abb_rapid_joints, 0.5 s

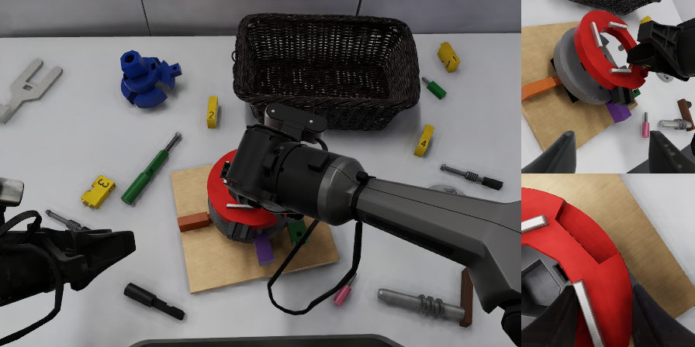R joints 57 111 -82 -25 65 89, 292 -31 111, 33 -15 -93, -36 -93 2, 31. L joints 14 50 -20 -70 60 61, 195 164 194, 49 -72 -49, -34 -67 66, 39. Camera -9 9 698, 50 -1 -87, -1 -100 1
T_ROB_R: MoveAbsJ [56.8,111.2,-82.3,-25.2,64.5,88.6], vmax, fine, tool0;
T_ROB_R: g_MoveTo 30.6;
T_ROB_L: MoveAbsJ [13.8,49.5,-19.6,-69.8,60.4,61.1], vmax, fine, tool0;
T_ROB_L: g_MoveTo 38.8;

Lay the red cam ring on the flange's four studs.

T_ROB_R: MoveAbsJ [57.3,110.4,-82.2,-25.7,63.9,89.5], vmax, fine, tool0;
T_ROB_R: g_MoveTo 0.6;
T_ROB_L: g_MoveTo 40.0;
